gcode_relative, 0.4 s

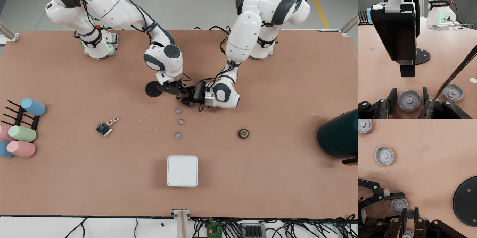R 319 -14 54, 0 0 -100, -30 -95 0, 16. L 326 10 14, -29 -89 -35, -95 31 0, 45. Camera 855 22 1061, -33 -1 -94, -1 100 -1

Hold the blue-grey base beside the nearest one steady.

T1 G91 G1 X4.7 Y15.4 Z-17.3 A0.0 B0.0 C0.0 S0.3
T2 G91 G1 X-0.6 Y-0.3 Z-0.1 A-0.1 B0.6 C0.0 S0.0
